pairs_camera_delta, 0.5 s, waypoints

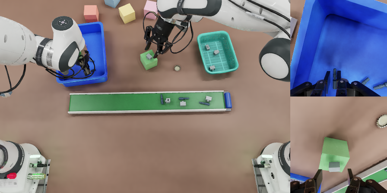R 29 -200 1071, -37 65 66, 68 67 -28, 49. L -270 -125 1117, 1 34 94, -43 -85 31, 14. Camera 1038, -2 -34 -94

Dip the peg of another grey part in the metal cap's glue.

R: position x=-3 y=+4 z=+15 rotation rx=-7.2 ry=-8.8 rz=+2.6 grip=-1 | L: position x=+0 y=+0 z=+0 rotation rx=+0.0 ry=+0.1 rz=+0.0 grip=+1
